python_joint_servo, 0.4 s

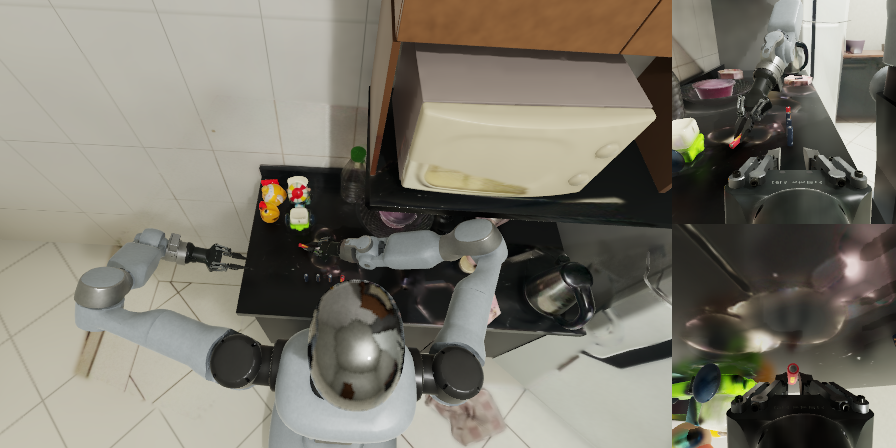R joints -161 -70 82 93 -96 -4 -5, 476 148 29, 28 77 -57, -94 34 0, 13. L joints 154 14 -69 -68 -88 -44 88, 359 337 123, 0 -95 -30, -100 0 0, 28. Camera -113 34 1262, 49 1 -87, 6 -100 2
right.servo_j([-2.818, -1.224, 1.425, 1.622, -1.668, -0.078, -0.090])
right.gripper.move(0.013)
left.servo_j([2.685, 0.247, -1.209, -1.184, -1.533, -0.766, 1.528])
left.gripper.move(0.028)

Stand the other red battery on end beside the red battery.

right.servo_j([-2.801, -1.202, 1.426, 1.662, -1.623, -0.068, -0.106])
right.gripper.move(0.000)
left.gripper.move(0.029)
